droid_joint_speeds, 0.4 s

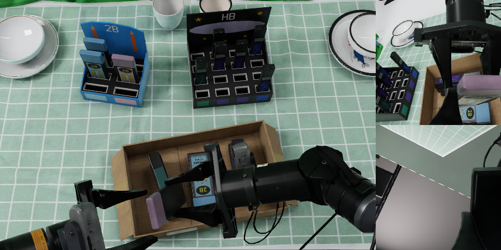R joints 34 79 -40 88 53 33, 160 22 202, -6 93 -36, -87 -22 -44, 44. L joints -56 36 -31 -24 22 53, 116 71 255, 39 -84 -38, -88 -22 -43, 62. Camera 4 -2 851, 39 2 -92, 1 -100 -1

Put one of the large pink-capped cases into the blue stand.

[0.00, 0.00, 0.00, 0.00, 0.00, 0.00, 1.00, -0.11, 0.11, 0.01, 0.27, -0.15, -0.29, 0.38]
